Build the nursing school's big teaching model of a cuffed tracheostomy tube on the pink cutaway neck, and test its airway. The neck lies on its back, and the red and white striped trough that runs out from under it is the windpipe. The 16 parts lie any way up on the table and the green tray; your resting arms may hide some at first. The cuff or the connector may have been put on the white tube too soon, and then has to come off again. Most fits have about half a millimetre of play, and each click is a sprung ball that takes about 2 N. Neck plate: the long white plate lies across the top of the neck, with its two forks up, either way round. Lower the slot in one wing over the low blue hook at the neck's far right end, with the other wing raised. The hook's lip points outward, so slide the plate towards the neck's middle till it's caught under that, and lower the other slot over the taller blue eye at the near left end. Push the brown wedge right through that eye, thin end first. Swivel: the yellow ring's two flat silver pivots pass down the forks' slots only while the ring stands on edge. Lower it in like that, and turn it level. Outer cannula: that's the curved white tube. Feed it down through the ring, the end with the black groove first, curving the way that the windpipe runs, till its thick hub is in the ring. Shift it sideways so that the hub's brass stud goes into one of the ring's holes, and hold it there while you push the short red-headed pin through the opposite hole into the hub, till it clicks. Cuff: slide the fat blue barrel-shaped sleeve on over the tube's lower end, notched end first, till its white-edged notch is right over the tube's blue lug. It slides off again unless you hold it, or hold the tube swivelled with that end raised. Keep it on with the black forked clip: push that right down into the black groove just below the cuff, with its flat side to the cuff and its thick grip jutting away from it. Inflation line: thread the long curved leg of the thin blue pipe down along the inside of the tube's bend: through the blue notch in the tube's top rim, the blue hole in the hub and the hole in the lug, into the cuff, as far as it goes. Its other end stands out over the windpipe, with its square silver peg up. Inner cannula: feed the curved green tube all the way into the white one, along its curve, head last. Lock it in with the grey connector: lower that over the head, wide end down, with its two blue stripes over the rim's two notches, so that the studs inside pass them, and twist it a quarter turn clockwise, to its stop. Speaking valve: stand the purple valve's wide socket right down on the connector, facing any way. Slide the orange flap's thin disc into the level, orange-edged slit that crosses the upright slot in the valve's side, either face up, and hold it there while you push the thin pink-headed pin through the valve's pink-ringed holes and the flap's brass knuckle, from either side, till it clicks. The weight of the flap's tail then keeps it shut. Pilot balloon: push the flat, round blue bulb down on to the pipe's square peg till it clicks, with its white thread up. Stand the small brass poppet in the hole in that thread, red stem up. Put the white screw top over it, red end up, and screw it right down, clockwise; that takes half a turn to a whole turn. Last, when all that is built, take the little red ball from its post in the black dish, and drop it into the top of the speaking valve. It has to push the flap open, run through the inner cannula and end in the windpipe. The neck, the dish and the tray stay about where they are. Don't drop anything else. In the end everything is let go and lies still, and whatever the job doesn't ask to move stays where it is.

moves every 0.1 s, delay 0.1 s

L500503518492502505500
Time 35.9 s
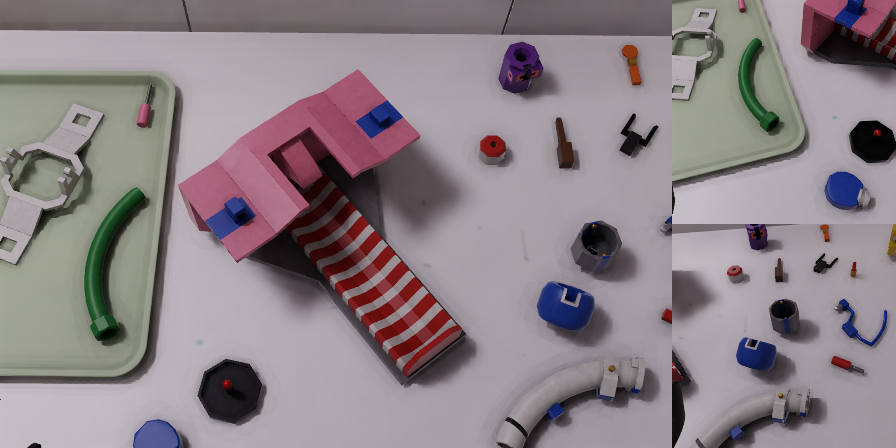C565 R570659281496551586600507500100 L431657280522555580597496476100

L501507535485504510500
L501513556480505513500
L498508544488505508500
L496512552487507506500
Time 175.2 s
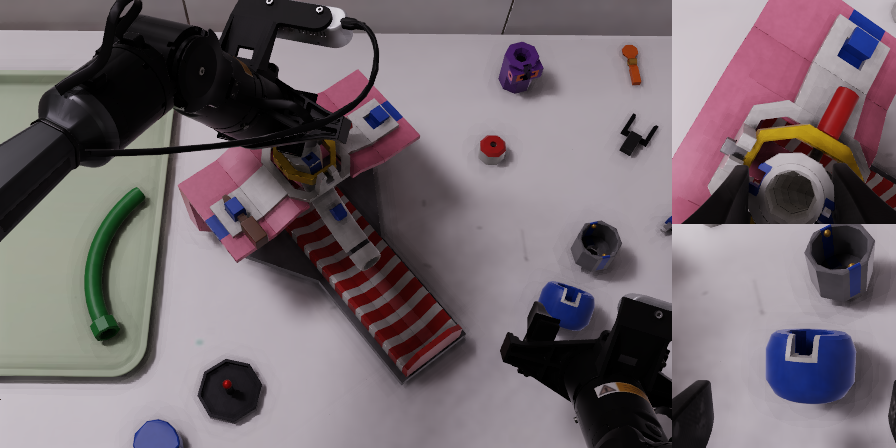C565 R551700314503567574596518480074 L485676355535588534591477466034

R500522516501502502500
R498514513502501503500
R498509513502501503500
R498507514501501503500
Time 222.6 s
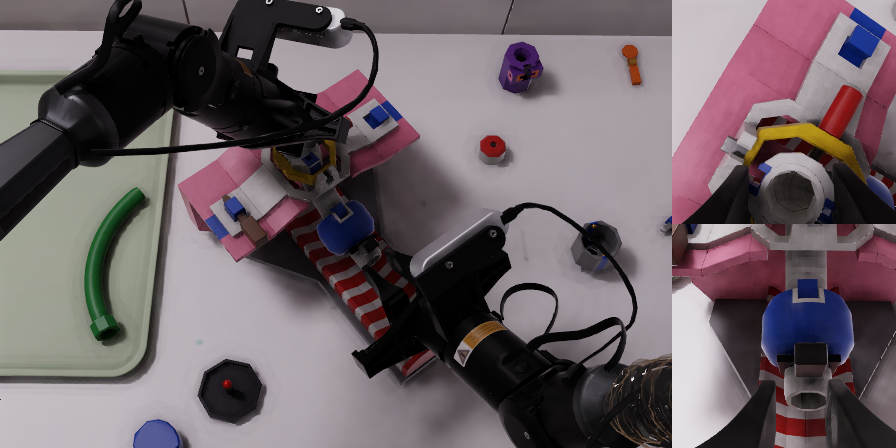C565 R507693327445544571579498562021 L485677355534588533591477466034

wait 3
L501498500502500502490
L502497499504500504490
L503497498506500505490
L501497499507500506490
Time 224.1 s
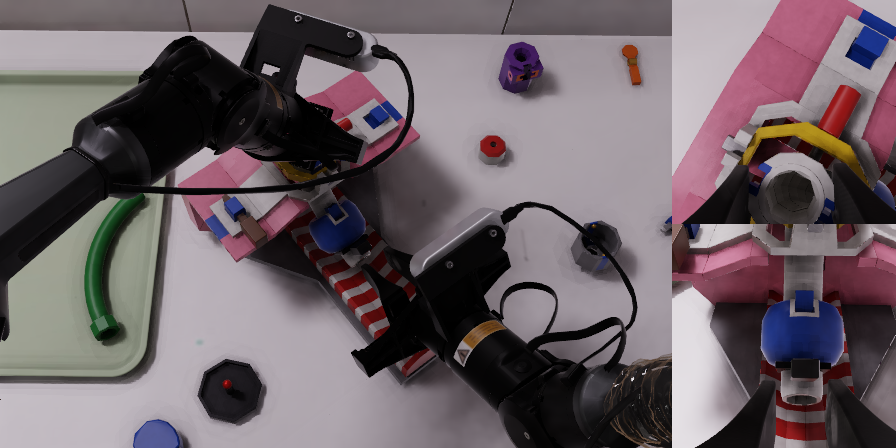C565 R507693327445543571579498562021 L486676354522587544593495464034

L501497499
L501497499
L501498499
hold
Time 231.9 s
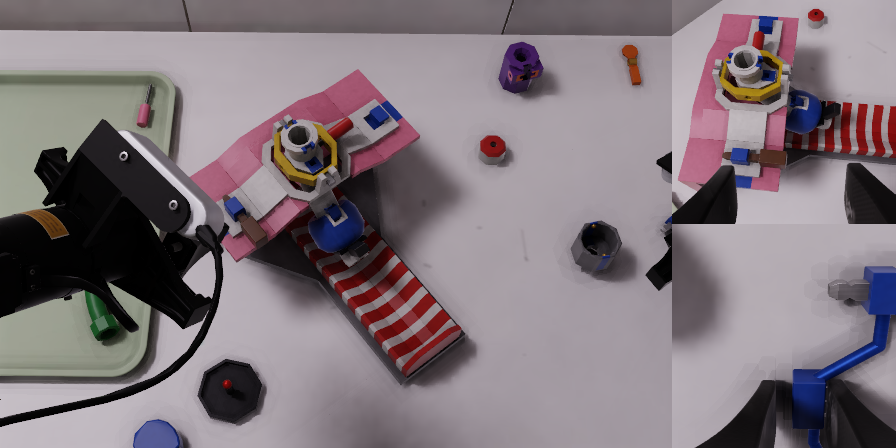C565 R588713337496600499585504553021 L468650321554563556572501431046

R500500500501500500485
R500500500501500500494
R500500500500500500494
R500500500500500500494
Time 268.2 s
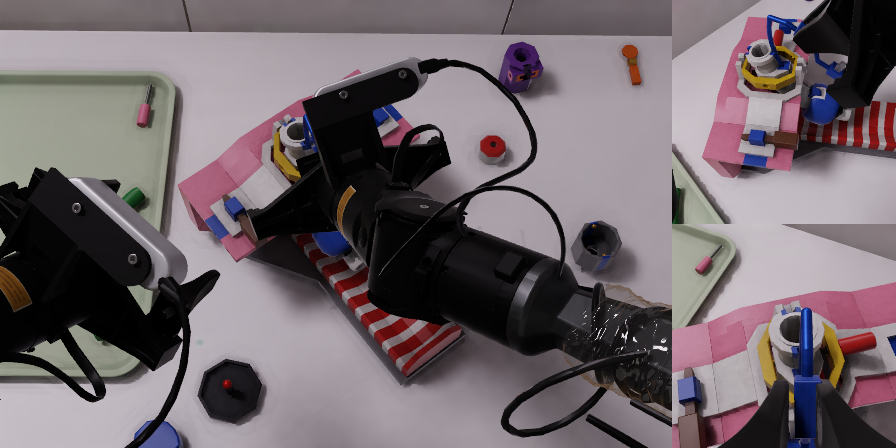C565 R493666341471567568591498541010 L463647314550558565576507435097

R500500500500500500490
R500500500500500500490
hold
R500502499
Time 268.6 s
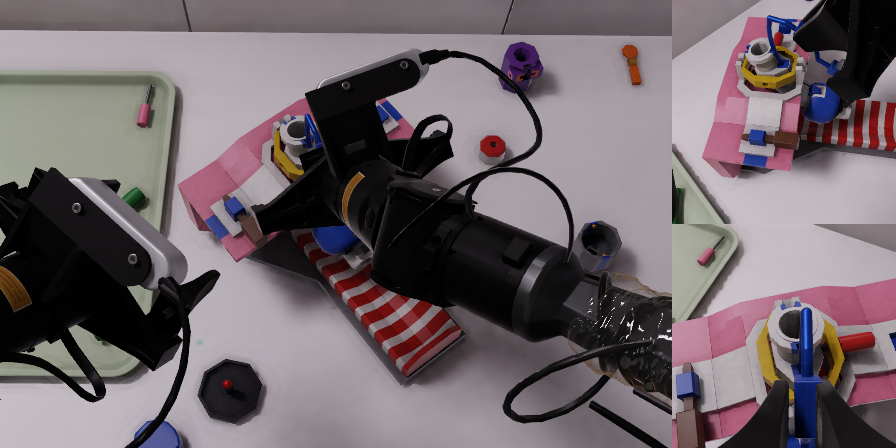C565 R494666341470569566591499542010 L463647314550558565576507435097

R500502500
hold
hold
R500503499
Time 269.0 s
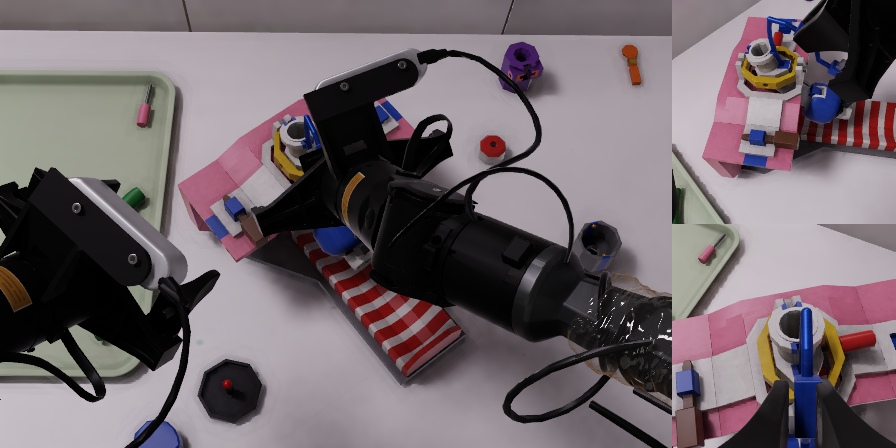C565 R494667341470569566590499543010 L463647314550558565576507435097

R499504499
R499505499
R500506498
R500507498
R500508498
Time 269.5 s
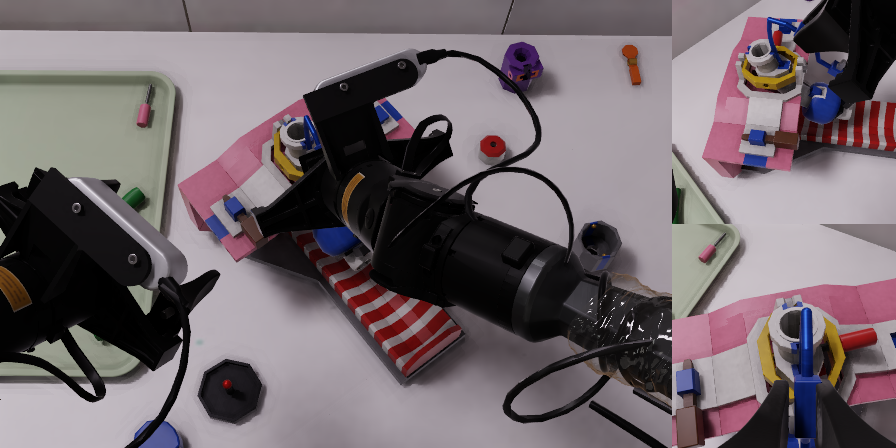C565 R494667341470569566590499543010 L463647314550558565576507435097

R500509497
R500510497
R500511497
R501511496
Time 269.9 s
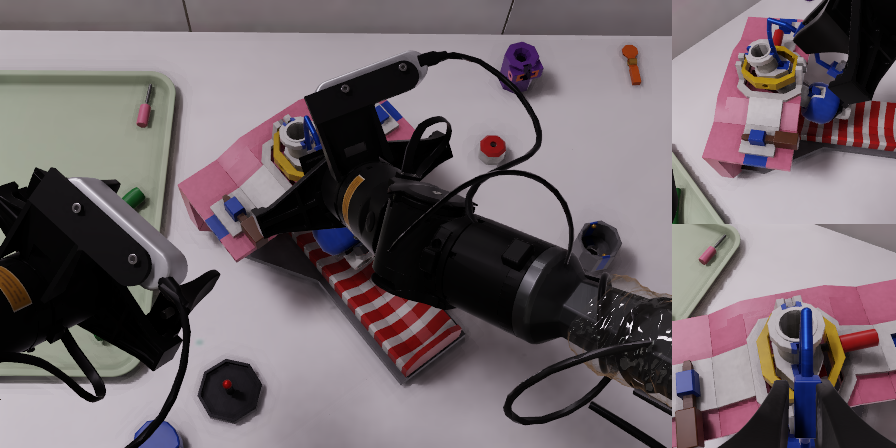C565 R494667341470569566590499543010 L463647314550558565576507435097

R501512496
R501513496
R501513495
R501513495
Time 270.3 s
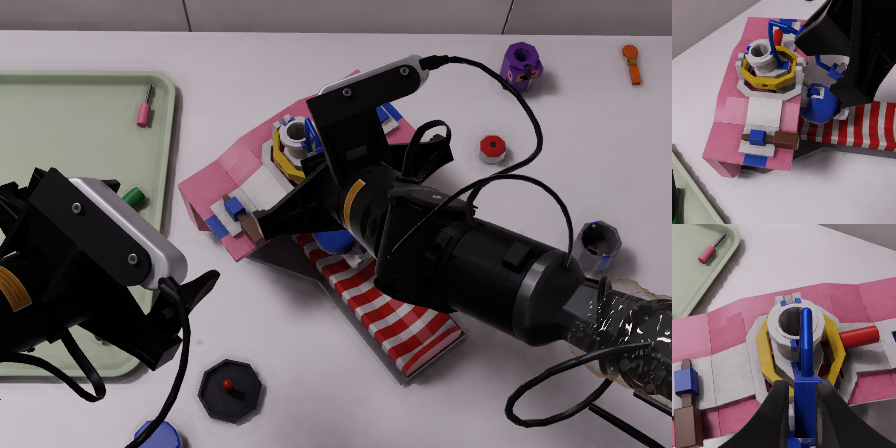C565 R494668341469568566591499542010 L463647314550558565576507435097

R501513495
R501513495
R501513495
R501513494
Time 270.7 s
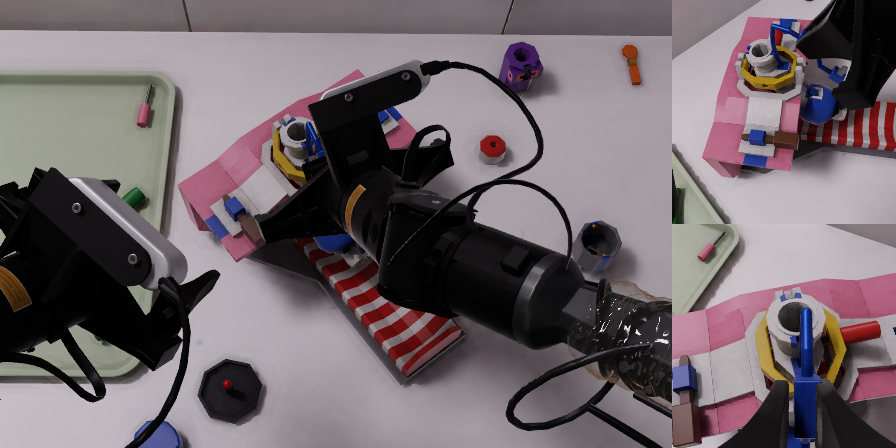C565 R494669340469568566591499542010 L463647314550558565576507435097

R501513495
R501512495
R501512495
R501512495
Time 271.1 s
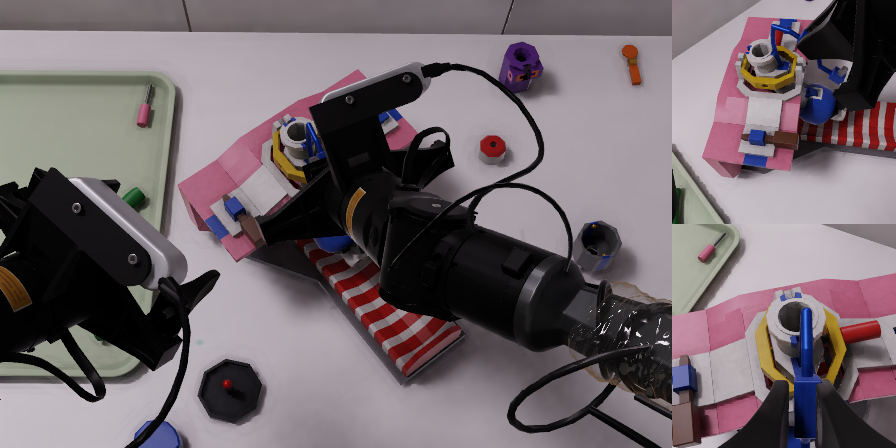C565 R494669340469568567591499542010 L463647314550558565576507435097

R501512495
R501512495
R500500500500500500490
hold
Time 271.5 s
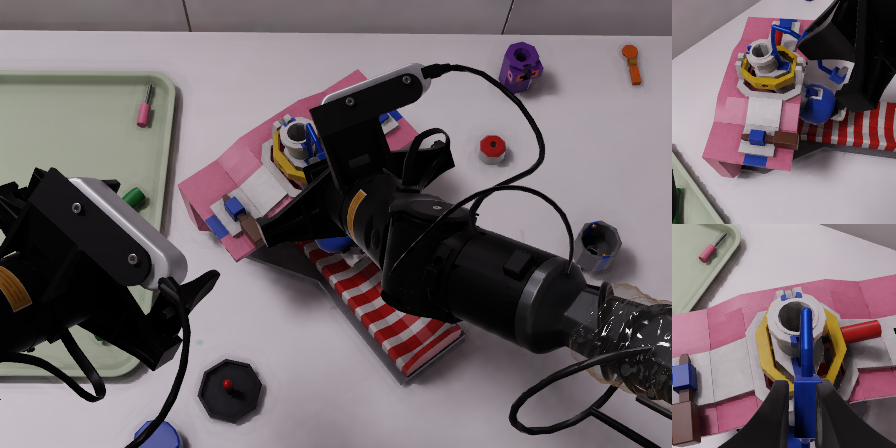C565 R494669340469567567590499543010 L463647314550558565576507435097

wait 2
R500503498501500500490
R500505497
R499505496502500500490
R499502499
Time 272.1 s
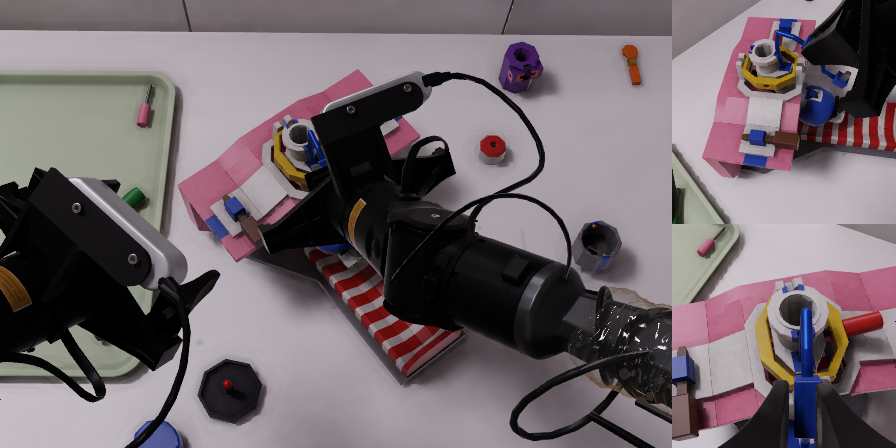C565 R495671339469568567590499543010 L463647314550558565576507435097

R499500500
R500500501500500500490
R501500502499500499490
R500500502498498498490
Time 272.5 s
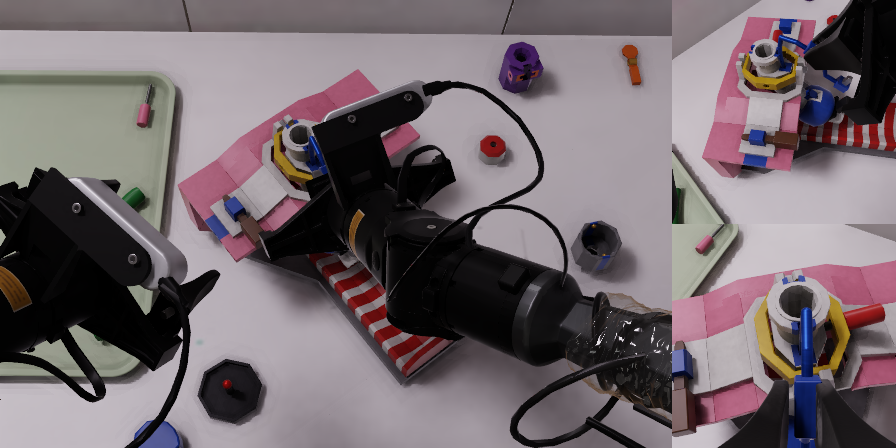C565 R495672339469567567590498543010 L463647314550558565576507435097

R500500500500500500490
R500500500500500500490
hold
hold
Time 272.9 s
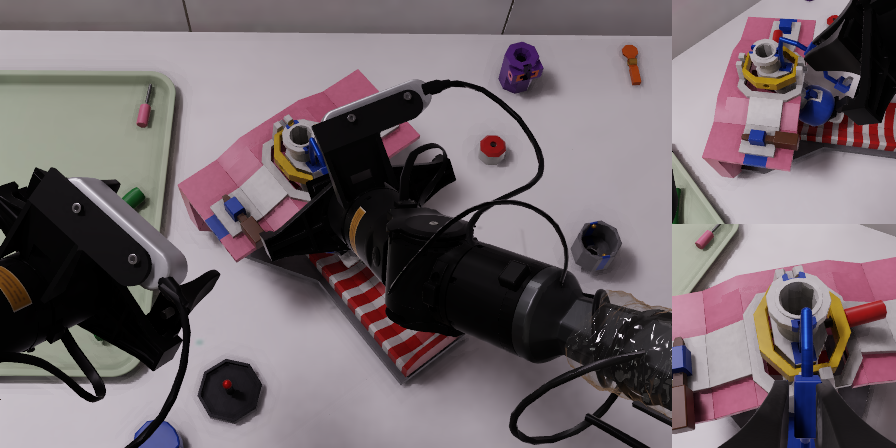C565 R495673339469568566590499543010 L463647314550558565576507435097

hold
R500499502497498498490
R500499504494496496490
R500499504493495496490
R501500504493495497490
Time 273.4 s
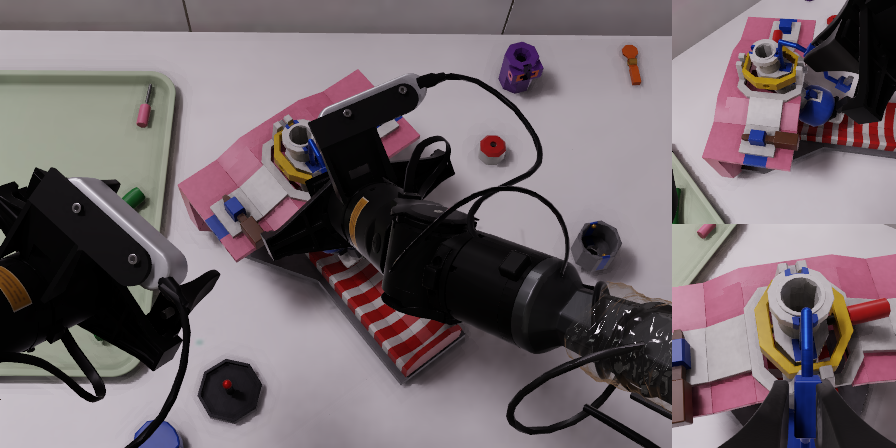C565 R495673339469572563589498546010 L463647314550558565576507435097

R501499504494494497490
R501500504494493497490
R502499504494493497490
R502498504494493497490
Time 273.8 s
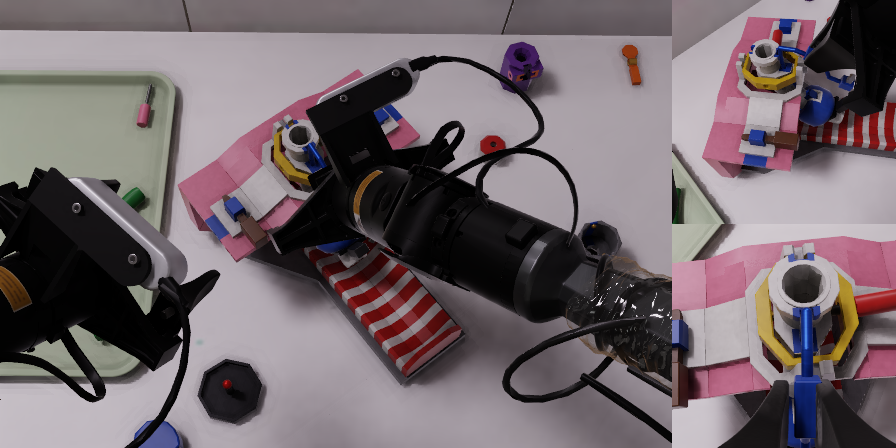C565 R496674340468577554585498553010 L463647314550558565576507435097

R502499503494493497490
R501499503494493497490
R501498503495496498490
R500498502496498498490
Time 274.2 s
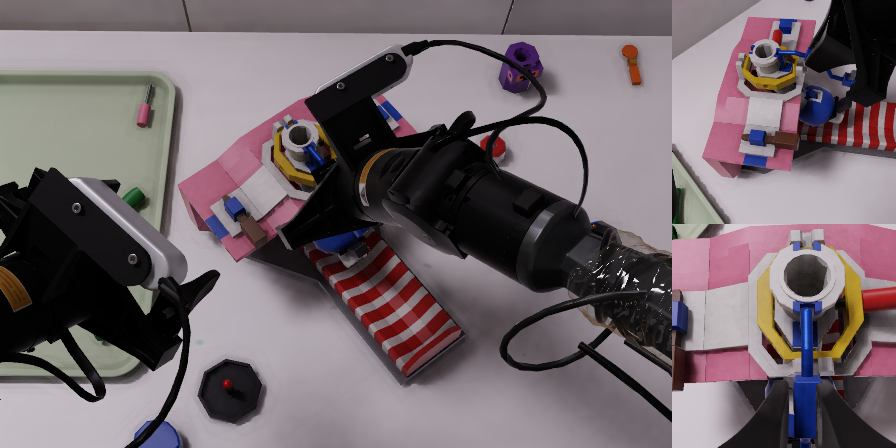C565 R497675341467582546581500559010 L463647314550558565576507435097

R500497502
R500496502
R500496502
R500496502
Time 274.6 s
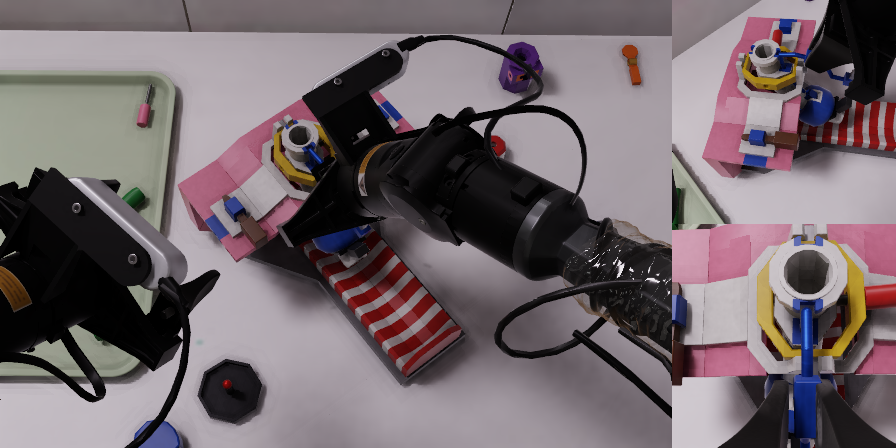C565 R497675341468584544580500560010 L463647314550558565576507435097

R500496502
R500496502
R500497502
R500497501
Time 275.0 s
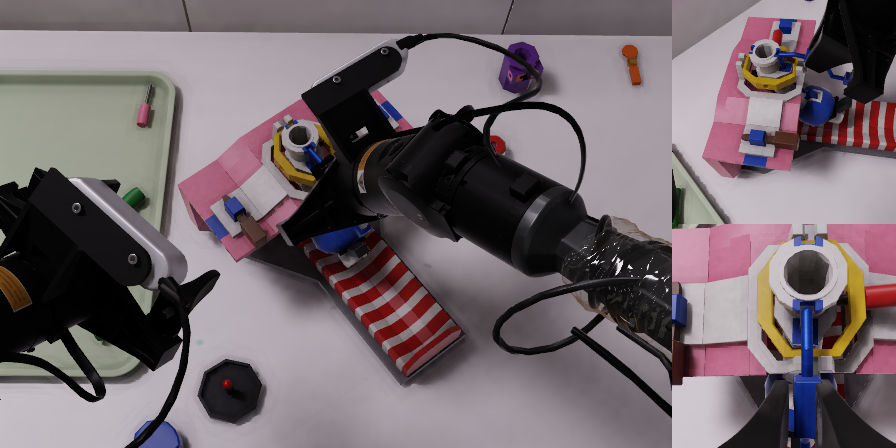C565 R497675341468584543580500560010 L463647314550558565576507435097

R500497501
R500498501
R500498501
R500498501
R500498501
R500498501
R500498501
R499498501
R499498500
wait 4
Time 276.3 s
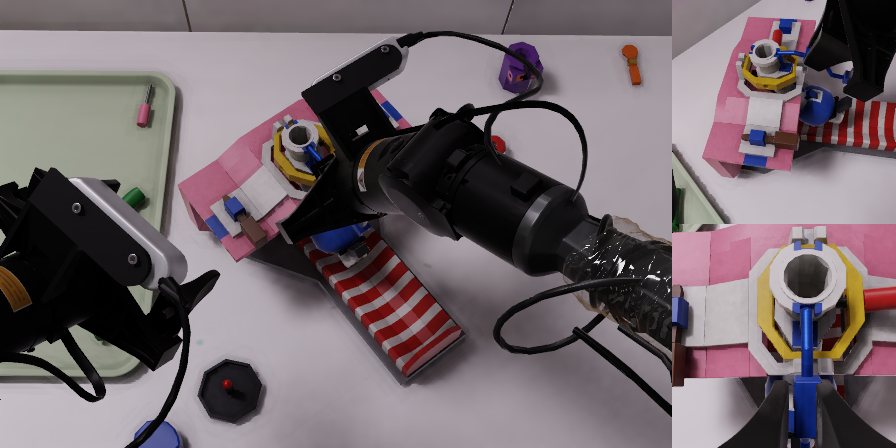C565 R497675341468584543580500560010 L463647314550558565576507435097

R499501500499500499490
R499501499
R500503499497500497490
R501506499496499496490
R501507498495499496490
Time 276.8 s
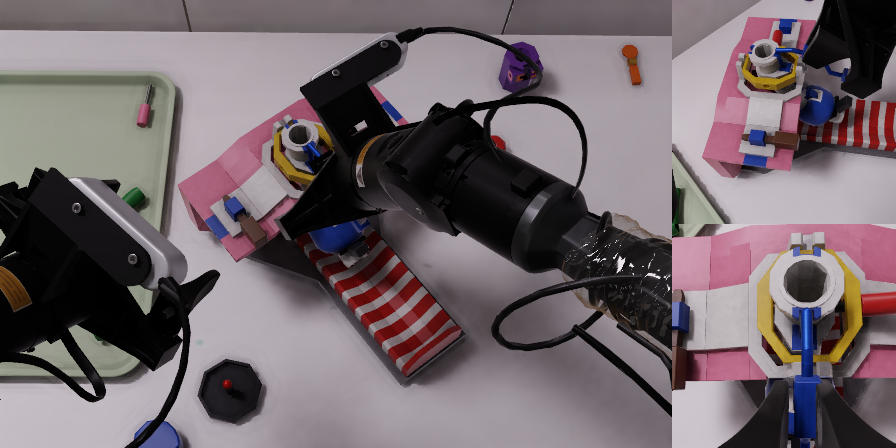C565 R496674341468585543580500560010 L463647314550558565576507435097

R501508498494499495490
R501510498493499494490
R502512497493499494490
R502513497492499494490
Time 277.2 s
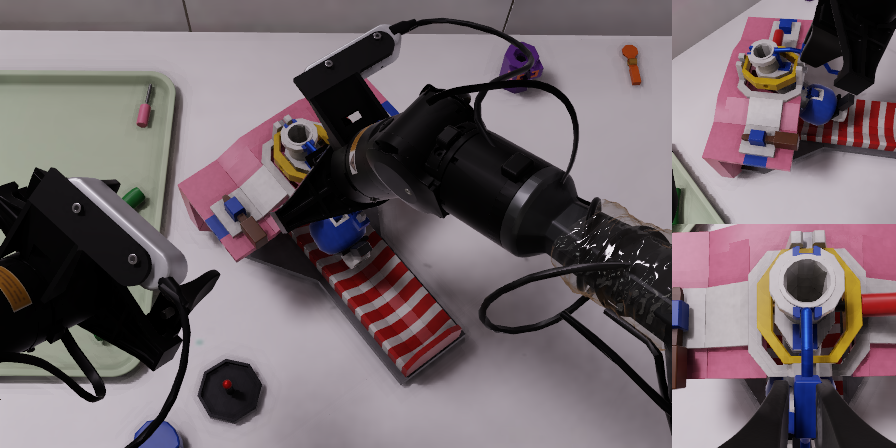C565 R496673342471587539580500560010 L463647314550558565576507435097

R502514496492499494490
R502514496492499493490
R502513496493499493490
R503512496493499494490
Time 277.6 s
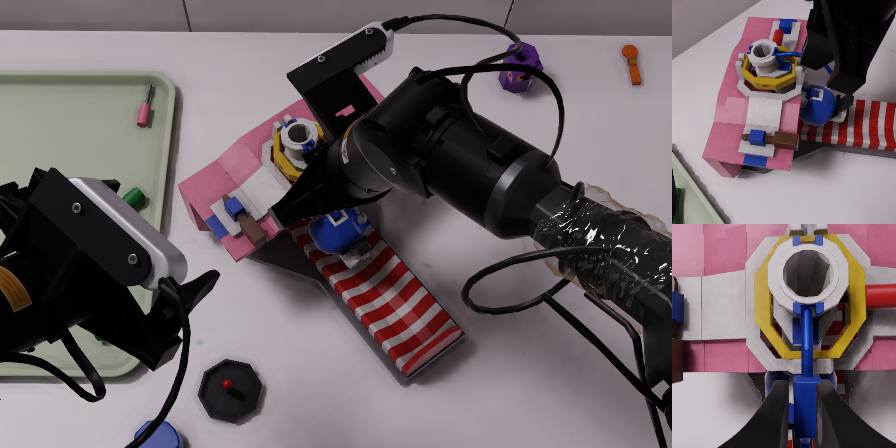C565 R496674342475591534580500559010 L463647314550558565576507435097

R503512496493499494490
R503511496494499495490
R502510496496499496490
R502510496497499497490
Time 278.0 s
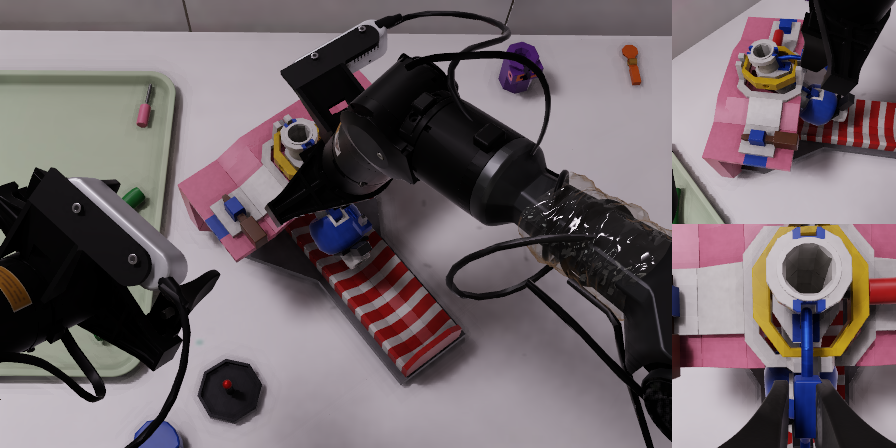C565 R496675342478593530580500559010 L463647314550558565576507435097

R502509496497499498490
R502509496497499498490
R502508497498499498490
R502506497
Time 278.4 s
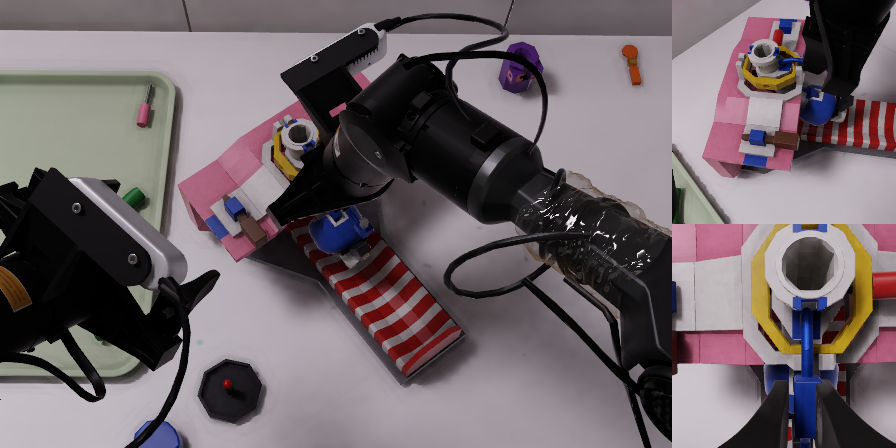C565 R496676341479594528580500560010 L463647314550558565576507435097

R501503498
R501503498
R501502499
hold
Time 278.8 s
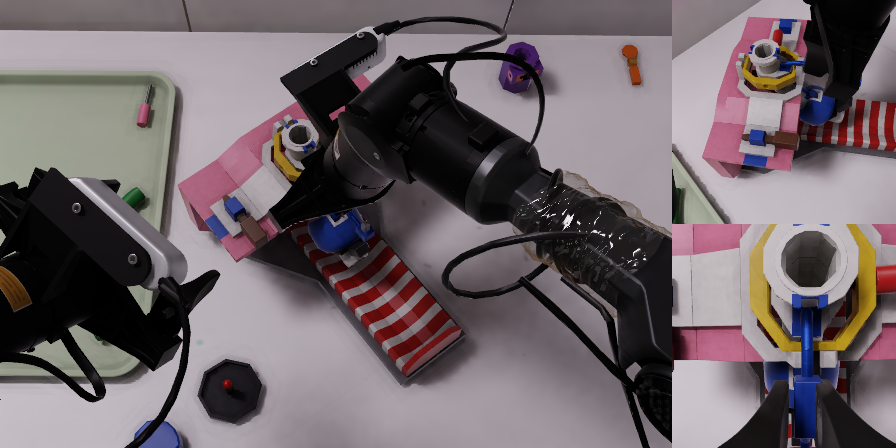C565 R497677341479594527580500560010 L463647314550558565576507435097

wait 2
R499499500500499500514
R499498500500499500508
R499494498
R499489498
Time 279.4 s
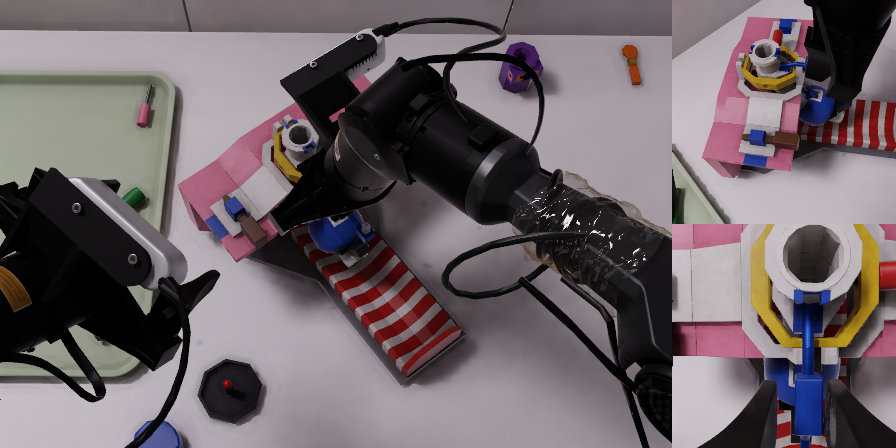C565 R497677341480594527579500561019 L463647314550558565576507435097

R500484497
R499478496
R498479498502499503500
R497483500503500503500
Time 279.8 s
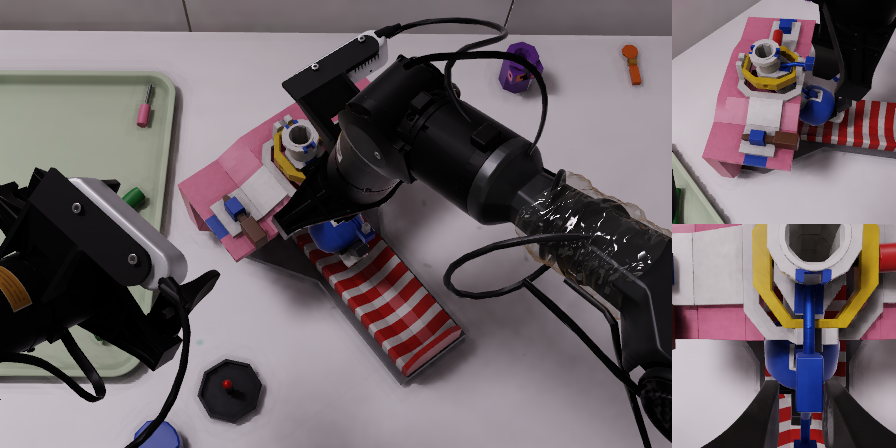C565 R498676339481595525579500561018 L463647314550558565576507435097

R496488502503500503500
R497490502502500502500
R497491502
R497491502502500502500
R497491502
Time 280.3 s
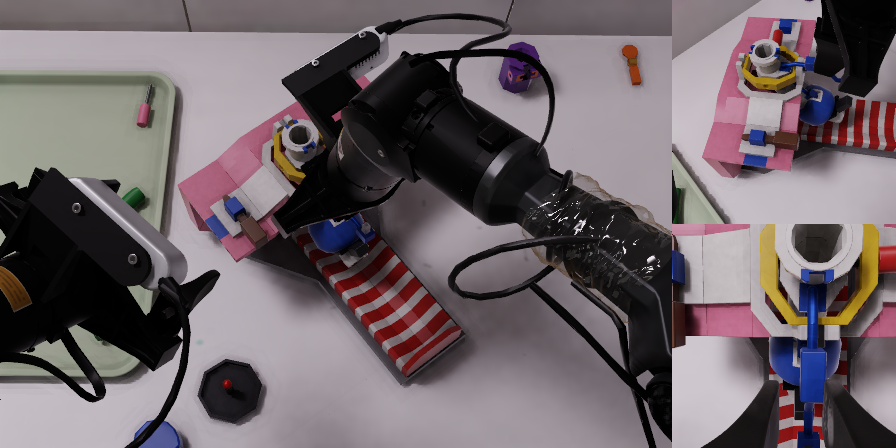C565 R498674339480595525579500561018 L463647314550558565576507435097

R498493502
R498496501
hold
hold
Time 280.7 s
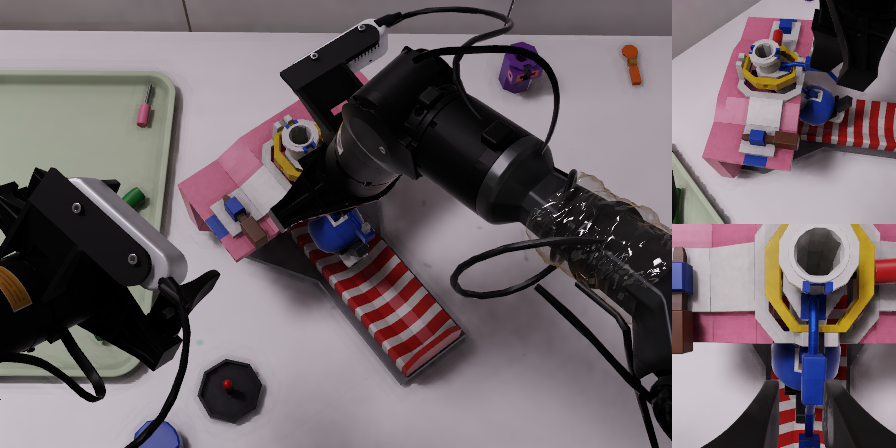C565 R497672339479594527579500561018 L463647314550558565576507435097

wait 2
R512490496502495506500 L494517505491493500500
R524480492503490511500 L488535510483486500500
R538468488511485517500 L479556514473475499486
R548461486518483521500 L472573515466468500486
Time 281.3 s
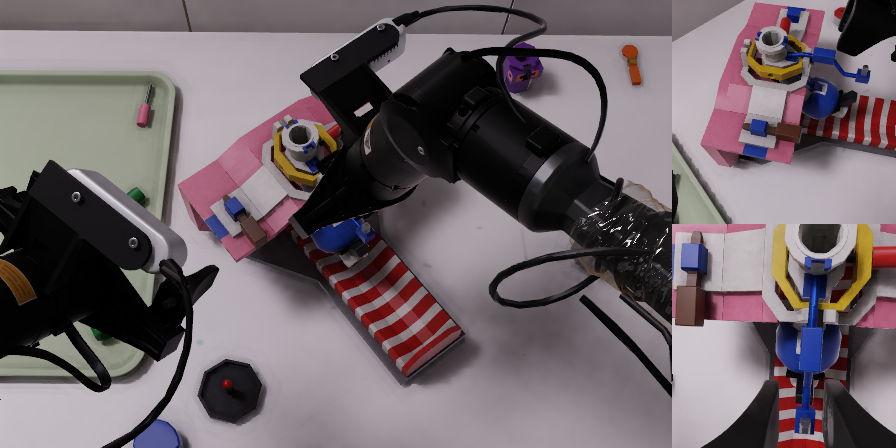C565 R502668336470592526574505567018 L461651316545563563581500442094

R550460485525486520500 L466579511464462500463
R548461486529490517500 L463580508465459500469
R540470490527495512500 L460578503467456501476
R533478493524499508500 L458576499469455502490
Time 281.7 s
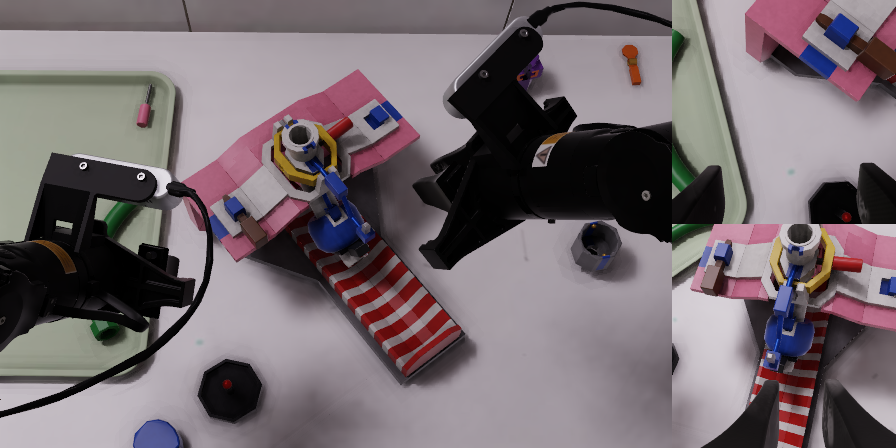C565 R519655330446574541562502578018 L452675320521585548597485483054

R520489499515501504500 L460569496473456502500
R511497502508501501500 L462564494476458502500
R505502504503501500500 L471552495483465502500
R504504503 L479542495487472501500
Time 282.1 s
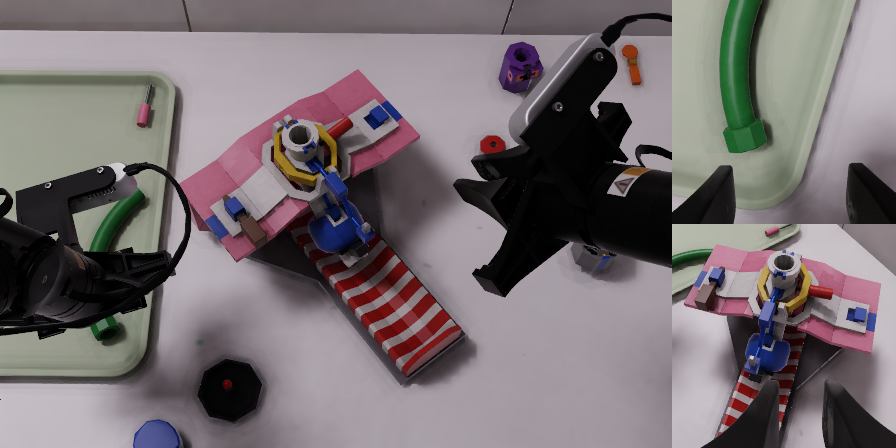C565 R524650328441563551561492579018 L441697321501597524593490535047

R504504503 L487525496493483501500
R504504503 L493513497496492501500
R503503503 L496506498498497501500
R501501502 L497505498
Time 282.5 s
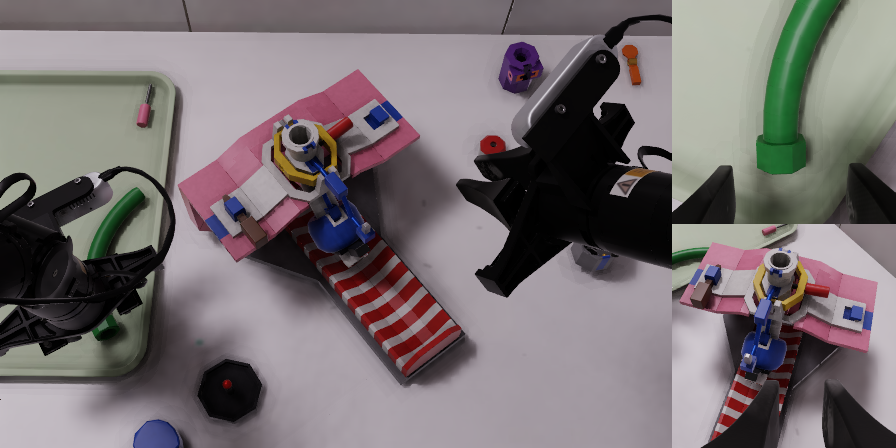C565 R525651329442563552561492579018 L438704320496598517585494552047

L497504498
L497504497
L497503498
L498502498
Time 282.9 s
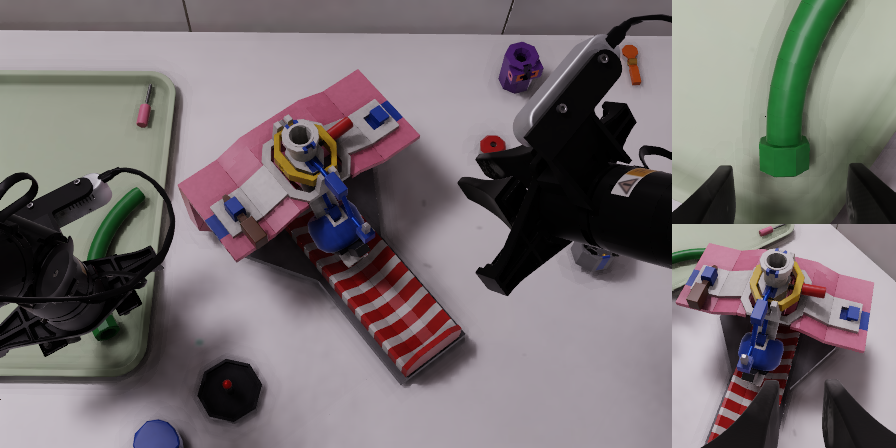C565 R525651329442562552562491578018 L437705320496599517585495553047

L499501498
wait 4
L500507501
L501512501500499502500
L501514502
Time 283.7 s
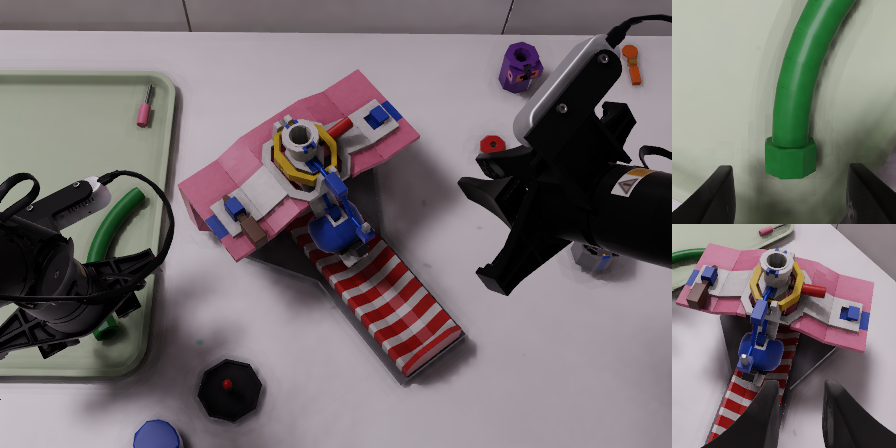C565 R525651329442562552562491578018 L437706320495599515585496553047

L501509503
L502508503
L503508503
L502509502
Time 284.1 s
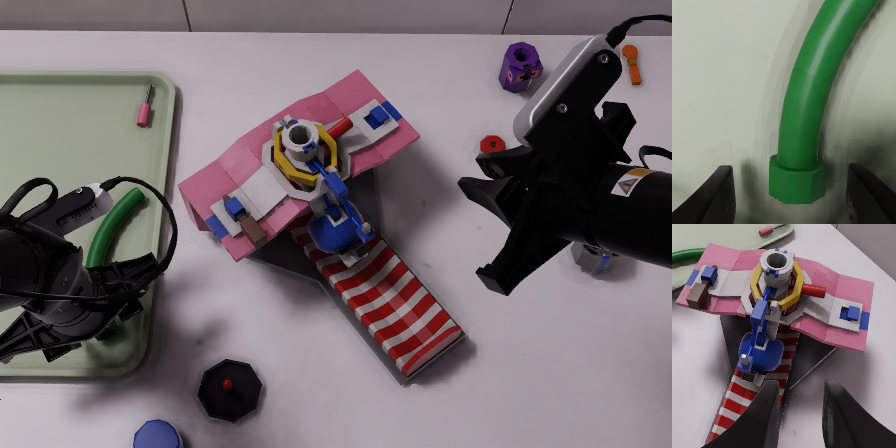C565 R525651329442562552562491578018 L436710320493599515584498555047

L502508502
L501507502
L501507502
L501504502
